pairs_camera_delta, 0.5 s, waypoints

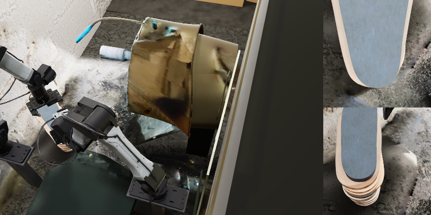R -406 79 1267, -43 -25 87, 84 -45 29, 97. L -517 6 1347, -3 51 86, 82 -48 32, 97. Camera 1410, 0 -57 -82

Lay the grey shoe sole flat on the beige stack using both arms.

R: position x=+1 y=-1 z=-4 rotation rx=-0.5 ry=-0.3 rz=+0.3 grip=+1 | L: position x=+2 y=+7 z=-2 rotation rx=-1.5 ry=-0.5 rz=-0.3 grip=+1
